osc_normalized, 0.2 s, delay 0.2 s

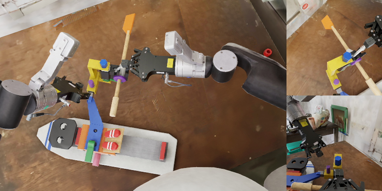R 451 -87 230, 53 84 -14, 85 -53 -2, 0. L 462 52 191, 24 -49 -84, -87 -49 4, 0. Camera 154 5 979, 25 -12 -96, -44 -90 0

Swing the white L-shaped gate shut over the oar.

[-0.015, -0.024, -0.030, 0.006, -0.005, 0.000, 1.00, 0.000, 0.000, 0.000, 0.000, 0.000, 0.000, 1.00]
